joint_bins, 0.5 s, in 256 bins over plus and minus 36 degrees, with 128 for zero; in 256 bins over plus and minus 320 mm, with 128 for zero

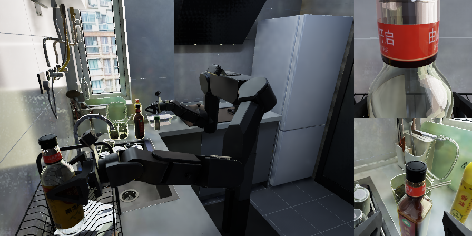R joints 12 22 -16 -128 -9 -29 46, 451 -439 230, 83 -52 -21, -53 -85 0, 62. L joints 53 -30 -3 57 27 -13 -29, 819 440 353, 100 0 -10, 0 -100 -1, 78. Torso joints 40. Base. Camera 687 893 649, -29 -89 -34, -95 31 0

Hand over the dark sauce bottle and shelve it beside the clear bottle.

114 136 128 152 117 133 118 160 107 126 137 163 135 135 106 202 128 128 128 128
